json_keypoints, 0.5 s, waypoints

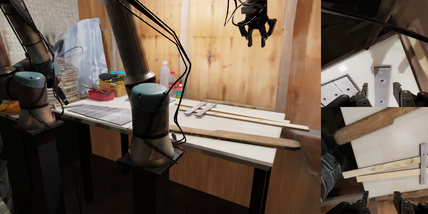R 438 -533 365, 34 -8 -94, 22 97 0, 46. L 262 439 35, 37 -19 -91, 46 89 0, 47. Camera -571 -664 385, 83 47 -29, 49 -87 0
{"right": {"points": [397.0, -524.2, 477.3, 430.1, -565.5, 364.6, 444.9, -500.9, 364.8]}, "left": {"points": [217.6, 462.0, 144.3, 277.2, 468.6, 35.1, 246.8, 409.3, 35.2]}}

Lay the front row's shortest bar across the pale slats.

{"right": {"points": [396.9, -523.8, 477.2, 430.0, -565.1, 364.5, 444.9, -501.0, 364.7]}, "left": {"points": [215.4, 469.2, 125.1, 275.2, 475.5, 16.1, 245.0, 416.6, 16.2]}}
